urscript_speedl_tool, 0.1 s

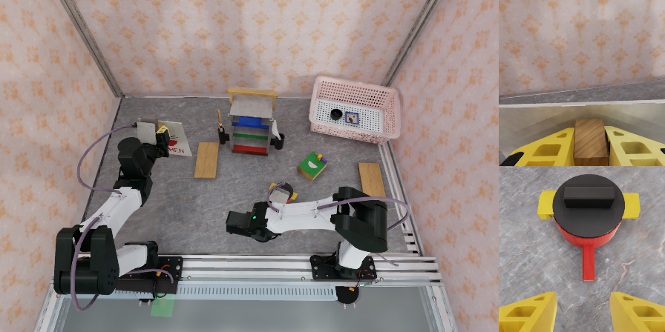R 84 866 334, 25 75 61, 91 3 -40, 37. L -283 709 551, 13 15 98, 99 0 -13, 18. Camera 939, 1 86 50, 100 -1 0

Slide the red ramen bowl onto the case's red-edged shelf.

speedl(in_tool([-0.003, 0.005, 0.018, 0.01, 0.00, -0.05]), a=5) # right
rq_move(157) # right
speedl(in_tool([0.000, 0.000, 0.000, 0.00, 0.00, 0.00]), a=5) # left
rq_move(255) # left
